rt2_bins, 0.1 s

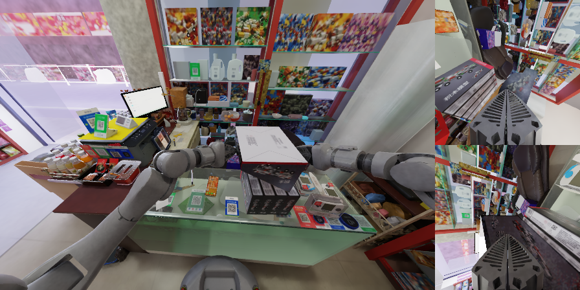R 530 -337 372, 80 37 -47, -41 -25 -88, 0. L 534 -59 370, 65 -66 -38, 50 1 86, 0. Base. Camera 62 23 743, 81 0 -58, 0 -100 1

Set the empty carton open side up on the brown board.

0 128 128 128 128 128 128 255 128 128 128 128 128 128 255 128 132 128
